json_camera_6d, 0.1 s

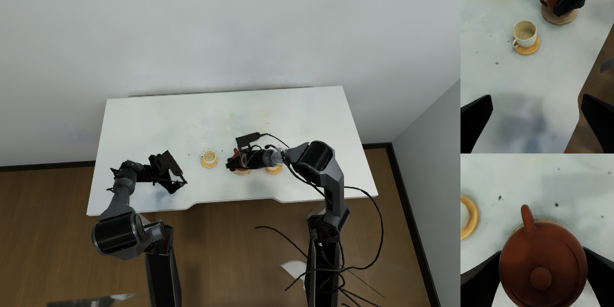R 51 31 1147, -15 5 99, 95 -27 15, 88. L -208 75 1015, 47 7 88, 57 74 -36, 100. Camera 1072, -1 -46 -89
{"right": {"position": [0.051, 0.031, 1.147], "rotation": [-0.277, -0.961, 0.008, 0.950, -0.273, 0.155], "gripper": 0.088}, "left": {"position": [-0.208, 0.075, 1.015], "rotation": [0.672, -0.674, -0.307, 0.574, 0.736, -0.360], "gripper": 0.100}}

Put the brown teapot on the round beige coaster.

{"right": {"position": [0.051, 0.034, 1.146], "rotation": [-0.287, -0.958, 0.010, 0.947, -0.283, 0.154], "gripper": 0.100}, "left": {"position": [-0.208, 0.075, 1.015], "rotation": [0.672, -0.674, -0.307, 0.574, 0.736, -0.360], "gripper": 0.100}}
